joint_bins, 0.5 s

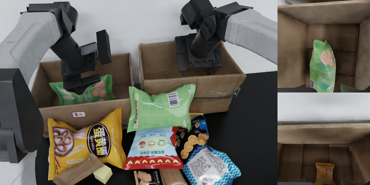R joints 25 130 124 -55 13 20, 484 -99 127, 54 1 -84, 4 -100 1, 74. L joints -6 121 117 -70 12 79, 463 261 144, 24 -24 -94, -97 -9 -23, 74. Camera -50 87 623, 69 -1 -73, -6 -100 -4

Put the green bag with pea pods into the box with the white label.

132 121 152 119 133 129 254 126 102 120 128 126 127 255
